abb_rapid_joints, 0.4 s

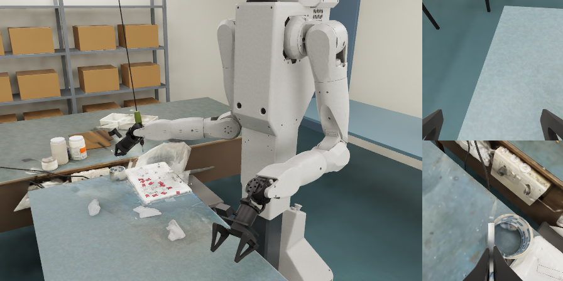R joints 4 2 -49 90 -9 -40 -21, 328 -707 166, 23 -68 -69, -90 -43 12, 4. L joints -7 9 0 -98 -1 39 1, 592 292 228, 79 8 -61, -3 -99 -17, 90. Torso joints -65. Base. Head -55 55. Camera 1240 877 882, -67 -66 -34, -70 71 0
T_ROB_R: MoveAbsJ [3.9,1.8,-49.1,89.7,-9.4,-40.1,-20.6], vmax, fine, tool0;
T_ROB_R: g_MoveTo 3.7;
T_ROB_L: MoveAbsJ [-6.6,9.3,-0.1,-97.9,-1.0,39.0,0.6], vmax, fine, tool0;
T_ROB_L: g_MoveTo 89.6;
Set_torso [-65.0];
Set_base [0.0,0.0,0.0];
Set_head [-55.0,55.4];

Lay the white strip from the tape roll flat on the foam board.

T_ROB_R: MoveAbsJ [10.2,2.4,-42.8,93.3,-24.8,-40.1,-29.3], vmax, fine, tool0;
T_ROB_R: g_MoveTo 0.0;
T_ROB_L: g_MoveTo 89.5;
Set_base [-0.1,0.0,0.0];
